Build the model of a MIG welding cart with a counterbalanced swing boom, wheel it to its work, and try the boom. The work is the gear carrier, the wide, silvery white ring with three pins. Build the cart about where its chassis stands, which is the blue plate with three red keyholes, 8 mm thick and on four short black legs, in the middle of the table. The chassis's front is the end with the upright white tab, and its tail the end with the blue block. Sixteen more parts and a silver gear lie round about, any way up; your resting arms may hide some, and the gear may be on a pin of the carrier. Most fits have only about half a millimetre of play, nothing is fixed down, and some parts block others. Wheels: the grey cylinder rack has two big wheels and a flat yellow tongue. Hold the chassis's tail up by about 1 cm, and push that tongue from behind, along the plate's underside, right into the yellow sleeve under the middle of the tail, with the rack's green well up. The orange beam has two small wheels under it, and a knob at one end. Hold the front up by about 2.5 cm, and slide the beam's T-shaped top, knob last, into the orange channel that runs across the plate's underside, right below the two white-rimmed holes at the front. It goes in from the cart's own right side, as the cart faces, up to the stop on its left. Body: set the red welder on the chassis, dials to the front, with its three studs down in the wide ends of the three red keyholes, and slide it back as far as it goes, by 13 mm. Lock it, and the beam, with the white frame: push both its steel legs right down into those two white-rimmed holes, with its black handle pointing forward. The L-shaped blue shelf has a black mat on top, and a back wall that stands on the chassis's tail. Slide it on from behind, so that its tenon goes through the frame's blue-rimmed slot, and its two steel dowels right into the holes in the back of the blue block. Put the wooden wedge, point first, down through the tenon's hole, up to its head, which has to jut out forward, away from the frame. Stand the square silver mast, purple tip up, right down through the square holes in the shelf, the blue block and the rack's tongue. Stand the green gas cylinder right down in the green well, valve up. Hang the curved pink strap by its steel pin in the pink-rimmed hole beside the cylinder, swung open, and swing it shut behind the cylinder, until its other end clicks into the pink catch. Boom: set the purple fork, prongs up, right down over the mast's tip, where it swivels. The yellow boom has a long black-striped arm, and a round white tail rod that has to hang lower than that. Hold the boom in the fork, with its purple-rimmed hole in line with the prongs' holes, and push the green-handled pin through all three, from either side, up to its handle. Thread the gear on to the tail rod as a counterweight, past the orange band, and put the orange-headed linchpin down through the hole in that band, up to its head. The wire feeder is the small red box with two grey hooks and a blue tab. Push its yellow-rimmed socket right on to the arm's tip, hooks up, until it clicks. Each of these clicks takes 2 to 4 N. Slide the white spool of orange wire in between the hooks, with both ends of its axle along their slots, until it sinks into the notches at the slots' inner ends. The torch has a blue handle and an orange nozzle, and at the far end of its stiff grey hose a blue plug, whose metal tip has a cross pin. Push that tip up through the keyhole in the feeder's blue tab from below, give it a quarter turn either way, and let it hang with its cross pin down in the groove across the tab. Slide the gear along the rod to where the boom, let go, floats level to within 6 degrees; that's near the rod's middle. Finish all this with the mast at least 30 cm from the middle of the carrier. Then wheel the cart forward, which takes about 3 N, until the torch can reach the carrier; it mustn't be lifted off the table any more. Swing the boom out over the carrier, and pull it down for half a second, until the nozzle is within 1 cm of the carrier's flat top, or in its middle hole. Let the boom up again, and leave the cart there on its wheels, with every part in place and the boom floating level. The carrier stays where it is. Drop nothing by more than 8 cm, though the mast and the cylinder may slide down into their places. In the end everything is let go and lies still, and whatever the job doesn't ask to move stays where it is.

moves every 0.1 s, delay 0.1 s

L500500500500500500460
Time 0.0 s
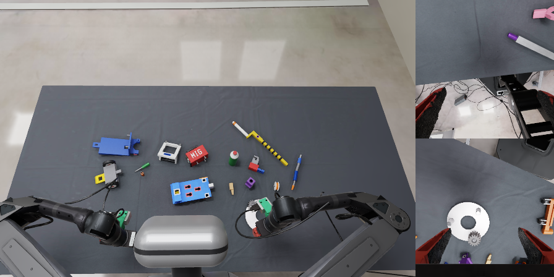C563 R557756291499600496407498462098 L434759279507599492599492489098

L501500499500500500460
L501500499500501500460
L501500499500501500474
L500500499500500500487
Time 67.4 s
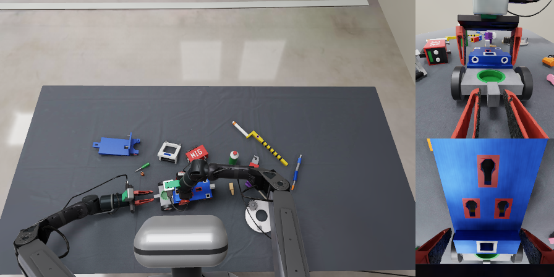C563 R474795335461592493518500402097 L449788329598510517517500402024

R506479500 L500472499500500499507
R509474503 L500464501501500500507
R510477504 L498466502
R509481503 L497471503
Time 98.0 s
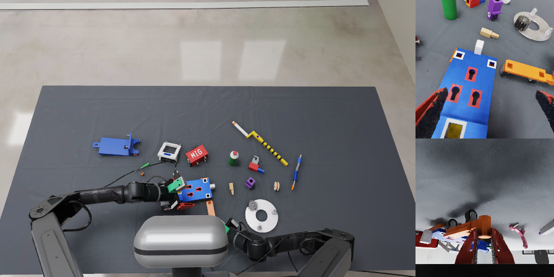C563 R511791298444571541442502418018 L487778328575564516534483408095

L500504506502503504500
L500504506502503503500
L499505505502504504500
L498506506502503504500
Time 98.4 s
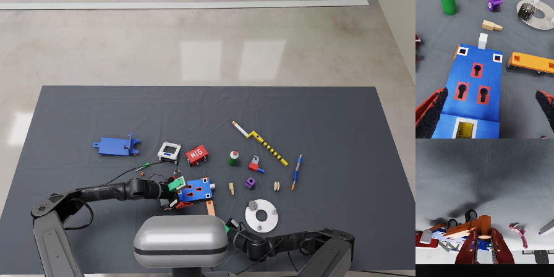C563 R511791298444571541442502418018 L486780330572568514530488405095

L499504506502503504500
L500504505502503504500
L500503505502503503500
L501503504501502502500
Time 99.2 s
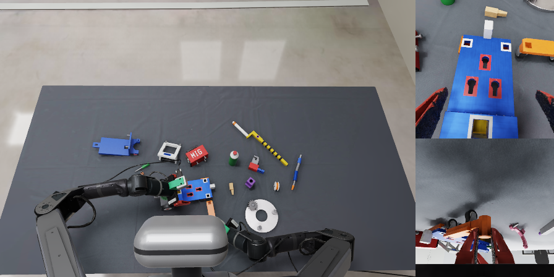C563 R511791298444571541442502418018 L484784332568573513524495403095

L501501502501501502500
L501501502
L501501502500502501500
L501502503501502501500
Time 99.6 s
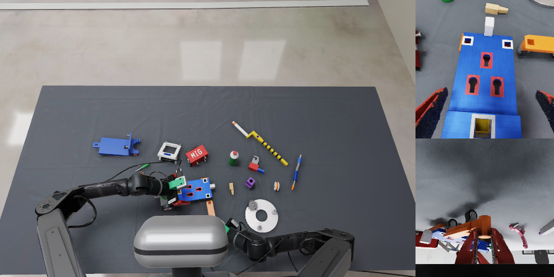C563 R511791298444571541442502418018 L483785333567574512522496403095

L501501503
L501501502501501502500
L501502502
L502502502
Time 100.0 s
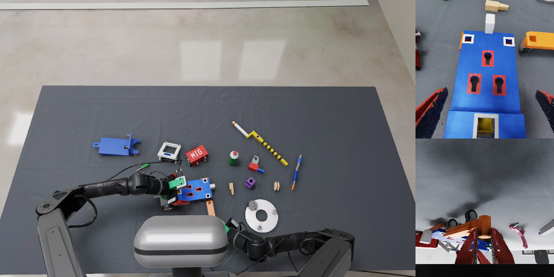C563 R511791298444571541442502418018 L483786333566574512521497402095

L501502503501501501500
L501502502501502502500
L501502502
L501501502
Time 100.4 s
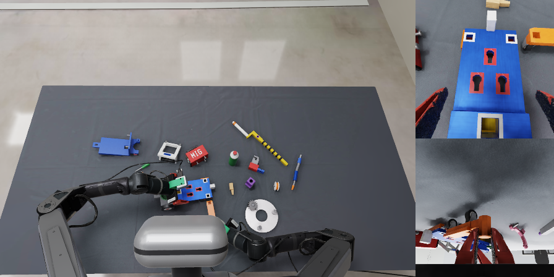C563 R511791298444571541442502418018 L482787334565575512520499402095

hold
hold
hold
hold
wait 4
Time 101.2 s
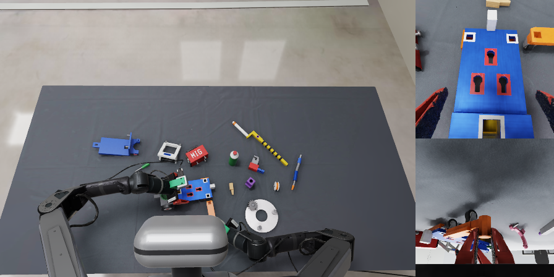C563 R511791298444571541442502418018 L483787334564576512519499402095

hold
L504504500
L506507501500501501500
L508508500
L508507500
L507508499
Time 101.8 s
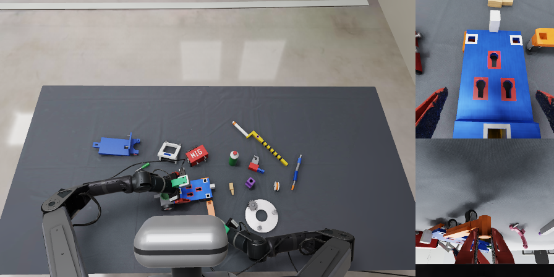C563 R511791298444571541442502418018 L484788336564576512519499402095

L506507499
L506506498
L505506498
L505506499
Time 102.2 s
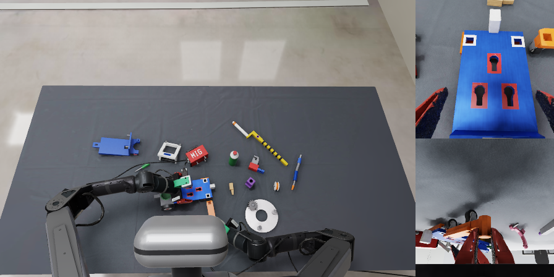C563 R511791298444571541442502418018 L486790336563576511518499402095

L504506499
L504505499
L504504499
L504504499
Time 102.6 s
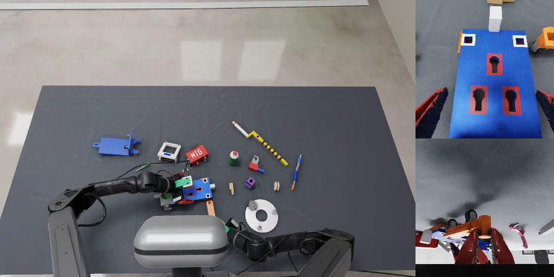C563 R511791298444571541442502418018 L487792336563577511519499402095

L503504499
L503504498
L503504499
L503503499
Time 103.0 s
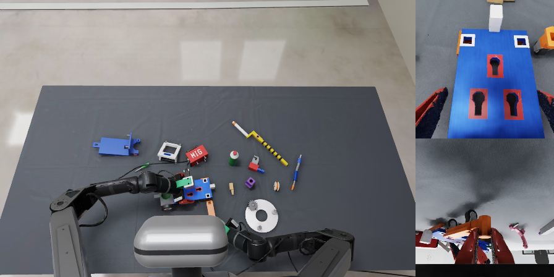C563 R511791298444571541442502418018 L488793336563577511518499402095

L503503499
L502503499
L502503499
L502503499
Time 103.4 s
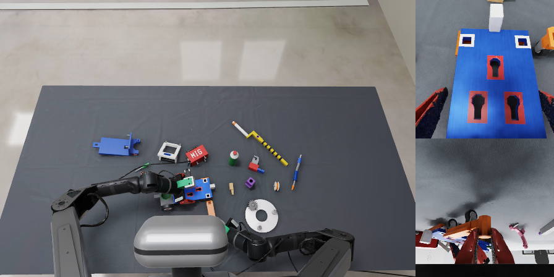C563 R511791298444571541442502418018 L489794336563577511518499402095

L503503499
L503503499
L503503499
L503503499
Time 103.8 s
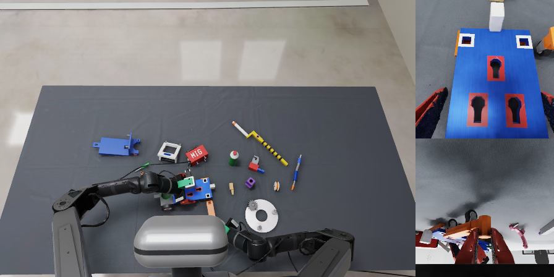C563 R511791298444571541442502418018 L489795336563577511519499402095

L503502498
L502501498
L502501499
L501501499501500499460
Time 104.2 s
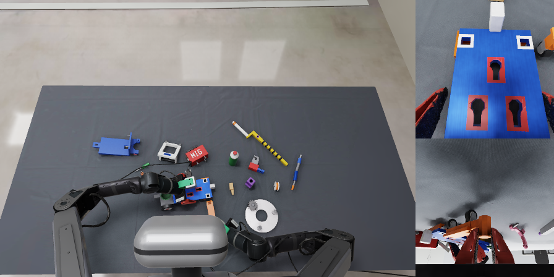C563 R511791298444571541442502418018 L490795336563577511518499402095

L501501498500500499460
L500501500501500500460
L500501501501500500460
L500501501501500500460
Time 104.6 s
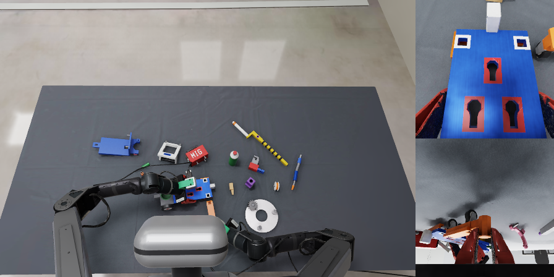C563 R511791298444571541442502418018 L490795336563577511518499402086

hold
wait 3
L500496500501500496490
L500492500502500493490
L500489500502500491490
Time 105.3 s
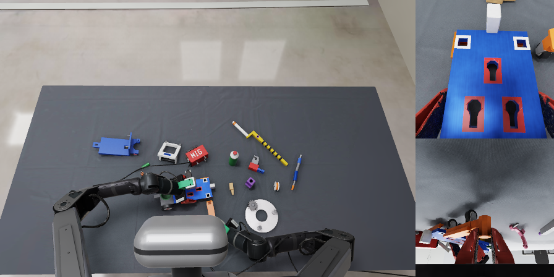C563 R511791298444571541442502418018 L490795336565575512519499402086

L500487500502500490490
L500489499501501493490
L501489500500501496490
L503489501
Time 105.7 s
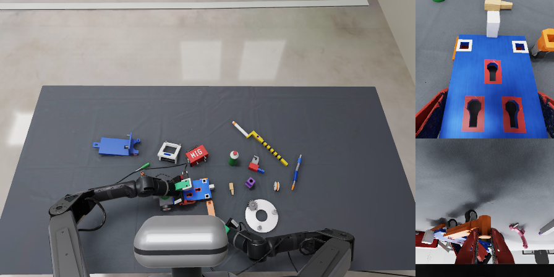C563 R511791298444571541442502418018 L489795335571570513518500402086

L504489502
L504489502
L504489502
L504490502
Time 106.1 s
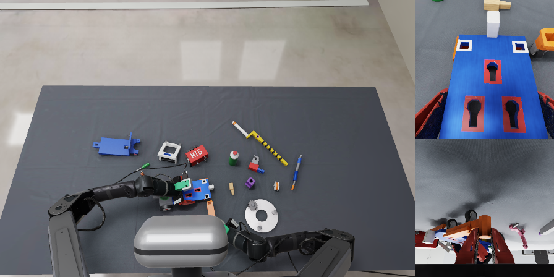C563 R511791298444571541442502418018 L489795335571570512518499402086

L504491503
L504492503
L505492502
L506493502
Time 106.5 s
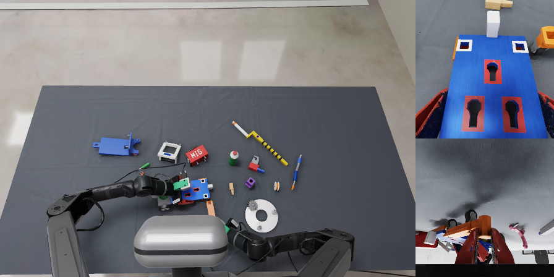C563 R511791298444571541442502418018 L488795335571570512519498402086

L505494501
L505495500
L504496499
L503498499
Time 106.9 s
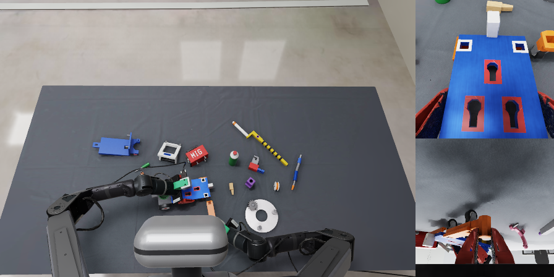C563 R511791298444571541442502418018 L488793336571569513518499402086

L503499500
L502499500
hold
hold
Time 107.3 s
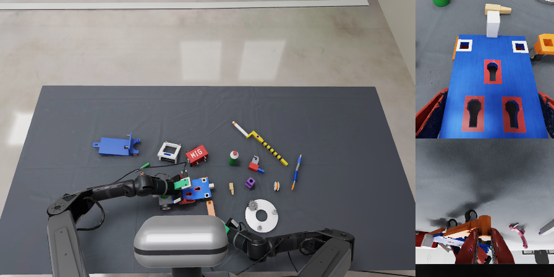C563 R511791298444571541442502418018 L489793336572569512518499402086

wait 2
L500497500
L499494500
L499495500
L498498500
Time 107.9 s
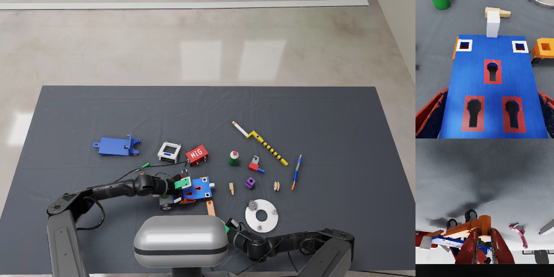C563 R511791298444571541442502418018 L490791336572568512518499402086

L497501501
L496502500
L496502500
L497502500
L497502500
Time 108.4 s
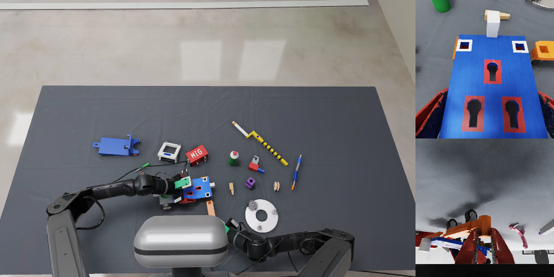C563 R511791298444571541442502418018 L490791336572568512518499402086

L498501500
hold
hold
hold
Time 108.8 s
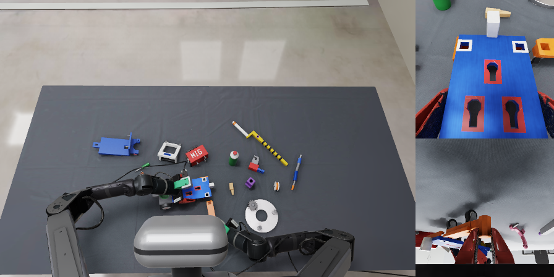C563 R511791298444571541442502418018 L489791336572568513518499402086

hold
R500499501 L500500500500500499490
R499499501 L500500500500500498490
R499499501 L500500500500499497490
R498499502 L500501500501499497490
R498499503 L500501500501500497490
R498499504
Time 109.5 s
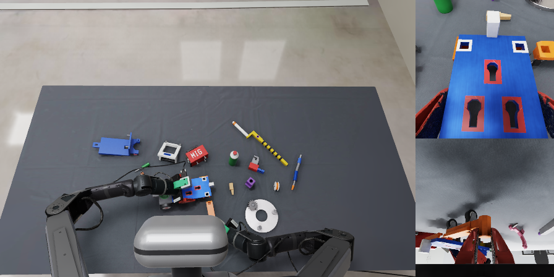C563 R511791298444572541443502418018 L489791336573566514518500402086

R498499503 L501501500500500497490
R498499503 L501501500500500496490
R498499503 L500501500500499496490
R499499504
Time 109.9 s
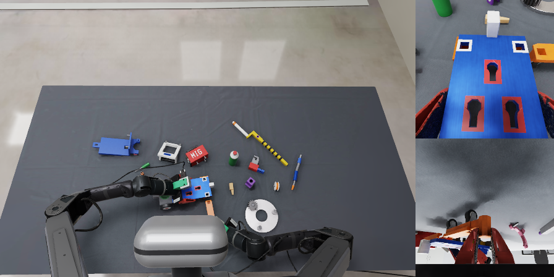C563 R510791299443572541443502418018 L490791336576564513518499402086

R499498504 L499501500500500497490
R498499504499500500490 L501500500500500497490
R498499503 L501500500
R499499502
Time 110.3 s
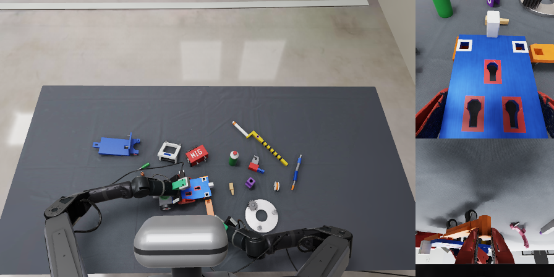C563 R510791299444572540443501418018 L489791336577562514518499402086

hold
hold
hold
hold
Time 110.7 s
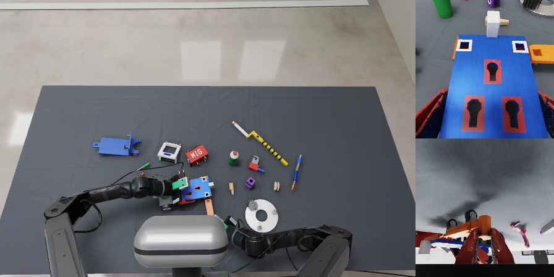C563 R510791300444572540443501418018 L490791336578561514519499402086

hold
R500499501
R500499502
R500499503
R500500503
R500501502
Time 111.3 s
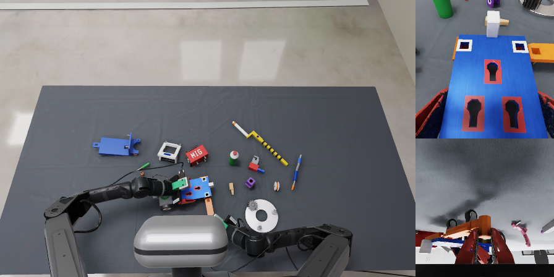C563 R510790300444572540443501418018 L489791336578561514519499402086

R500501502
R500500503
R500500503
R500500503
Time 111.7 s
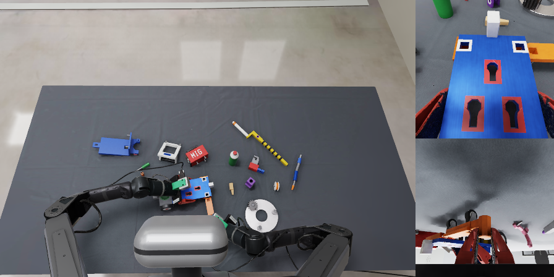C563 R510790301444572540443501418018 L489791336578561514519499402086

R499500502
R499500502
R499500502
R500501503
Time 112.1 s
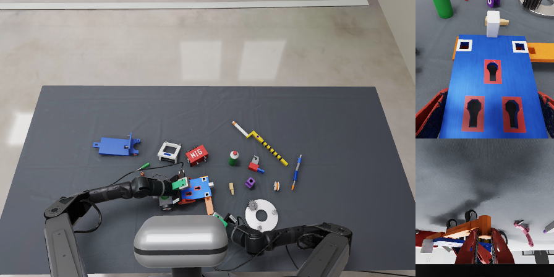C563 R510790302444572540443501418018 L489791336578561514519499402086

R500500503
R500500503
R500500503
R500501503
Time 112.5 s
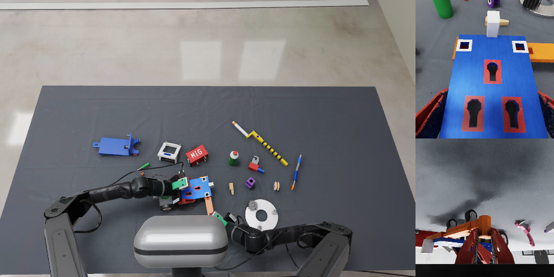C563 R509790303444572540443501418018 L490791336578561514519499402086

R500501503
R500501504
R500500504
R500500503
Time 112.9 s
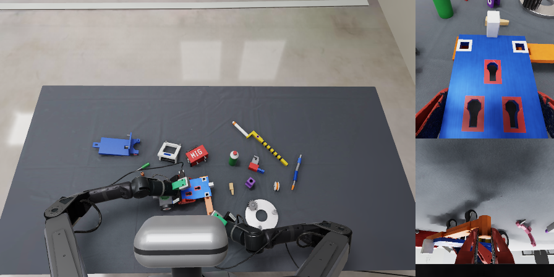C563 R509790304444572540443501418018 L490791336578561514519499402086

R501501503
R501501503
R500500504
R500500504
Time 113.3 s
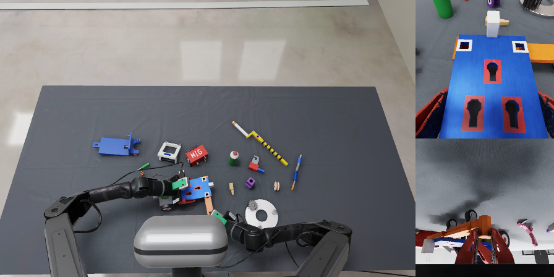C563 R509790304444572540443501418018 L490791336578561514519499402086

R500501504
R501501503
R501501504
R501500504
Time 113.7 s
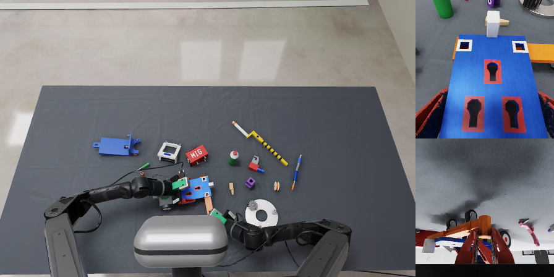C563 R509790306444572540443501418018 L490791336578561514519499402086

R501500504
R501501504
R500501504
R500501504
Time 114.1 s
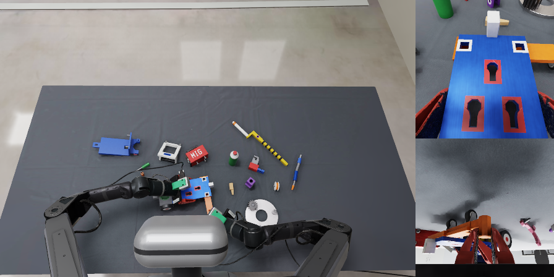C563 R509790306443572540443501418018 L490791336578561514519499402086

R501501503
R501500503
R501500504
R500500504
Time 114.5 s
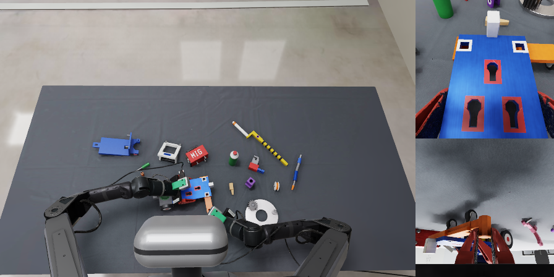C563 R508790307444572540443501418018 L490791336578561514519499402086

R500501504
R501501504
R501501504
R501501504
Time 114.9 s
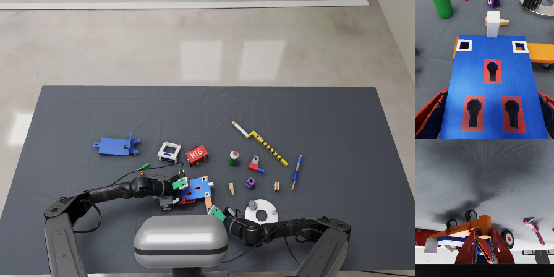C563 R508790308444572540443501418018 L490791336578561514519499402086

R501501504
R501500504
R501500504
R500501504
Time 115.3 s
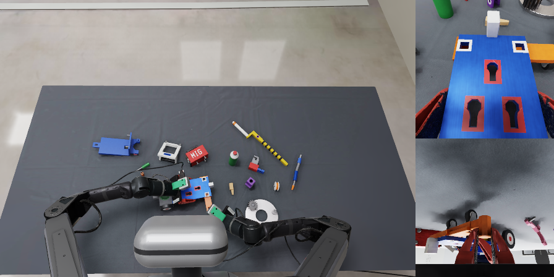C563 R508790309443572540443501418018 L490791336578561514519499402086

R501501504
R501501504
R501500504
R501500504
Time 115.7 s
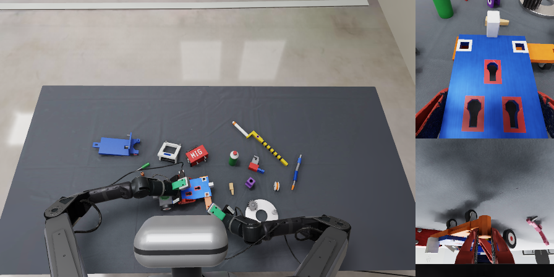C563 R508790310443572540443501418018 L489791336578561514519499402086

R501501504
R501501504
R501501504
R501501504
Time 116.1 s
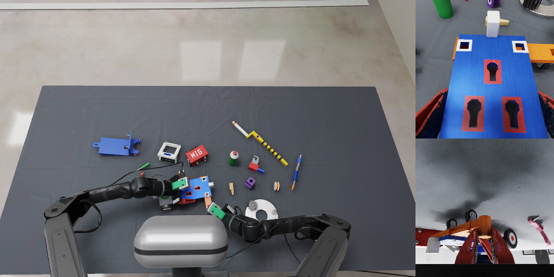C563 R508790311443572540443501418018 L489791336578561514519499402086

R501501504
R501501504
R501501504
R501500504
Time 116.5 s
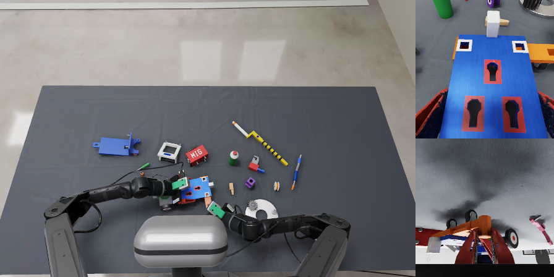C563 R507791312443572540443501418018 L489791336578561514519499402086

R501500504
R501501505
R501501505
R501501504
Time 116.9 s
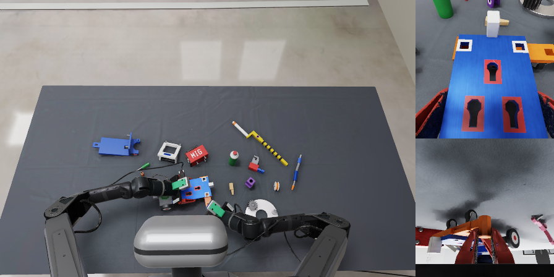C563 R507790313443572540443500418018 L489791336578561514519499402086

R501501504
R501501504
R501501504
R501501504
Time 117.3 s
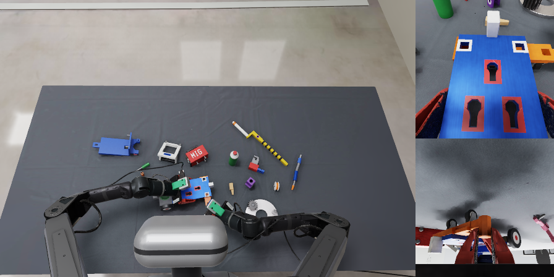C563 R507791314443572540443501418018 L489791336578561514519499402086

R501500504
R501500504
R501501504
R501501504
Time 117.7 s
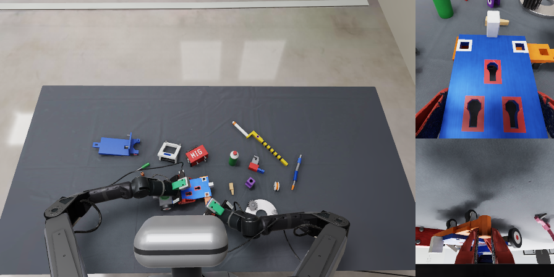C563 R507790315443572540443500418018 L489791336578561514519499402086

R501501505
R501501506
R501501506
R502501506
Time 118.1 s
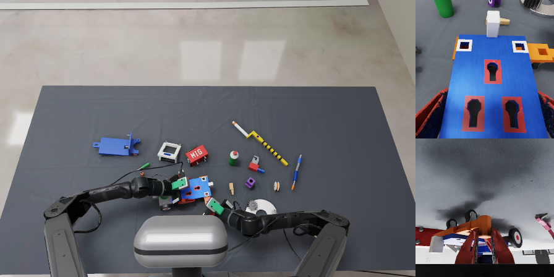C563 R507791315443572539443500418018 L489791336578561514519499402086

R502500506
R502500506
R501500507
R501501507
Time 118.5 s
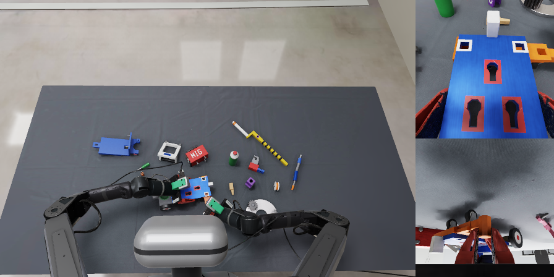C563 R506791316443572539443500418018 L489791336578561514519498402086

R501500508
R502500508 L502499499
R502500509 L502499499
R502500509 L502499498
